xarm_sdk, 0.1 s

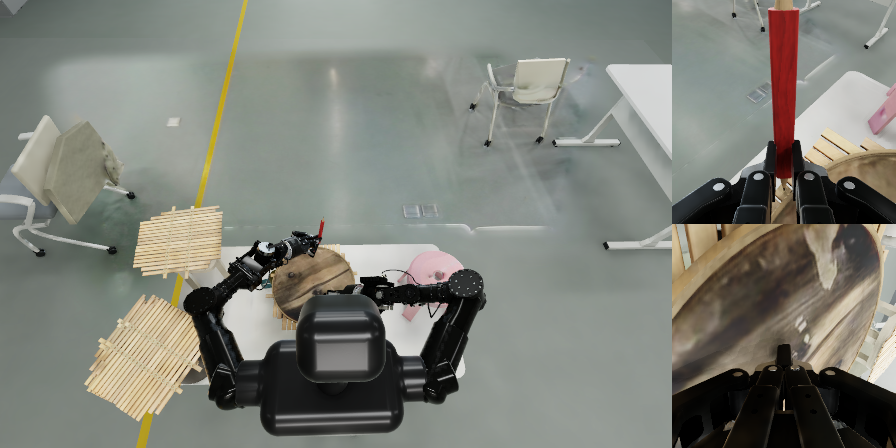R 306 12 286, 25 68 -69, -11 73 68, 0. L 524 44 315, 54 -68 -49, -75 -65 7, 13. Camera -95 5 1431, 52 -3 -85, -2 -100 2
right.set_servo_cartesian([306.2, 12.0, 285.9, 135.6, 14.9, 174.3])
right.set_gripper_position(0)
left.set_servo_cartesian([523.7, 44.0, 315.2, 171.9, -60.1, -42.0])
left.set_gripper_position(126)

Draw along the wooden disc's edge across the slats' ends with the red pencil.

right.set_servo_cartesian([303.5, 9.2, 280.0, 136.5, 14.2, 174.5])
left.set_servo_cartesian([524.5, 69.9, 313.2, 169.1, -60.0, -37.1])
left.set_gripper_position(0)
